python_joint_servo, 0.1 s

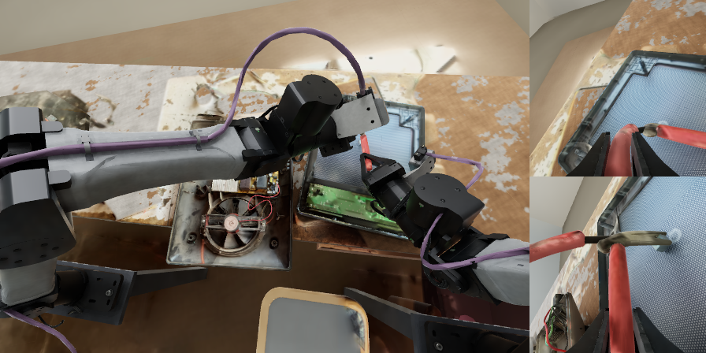R joints 39 100 21 55 16 70, 330 -194 73, 86 34 -39, -15 -55 -82, 14. L joints -56 137 103 11 -4 26, 388 -150 141, 58 -72 -38, -80 -42 -43, 13. Camera 103 -27 513, 36 11 -93, 12 -99 -7
right.servo_j([0.681, 1.743, 0.364, 0.962, 0.279, 1.218])
right.gripper.move(0.014)
left.servo_j([-0.977, 2.387, 1.803, 0.193, -0.076, 0.446])
left.gripper.move(0.013)

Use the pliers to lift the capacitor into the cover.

right.servo_j([0.685, 1.738, 0.362, 0.947, 0.284, 1.217])
right.gripper.move(0.000)
left.servo_j([-0.920, 2.406, 1.865, 0.108, 0.085, 0.391])
left.gripper.move(0.000)
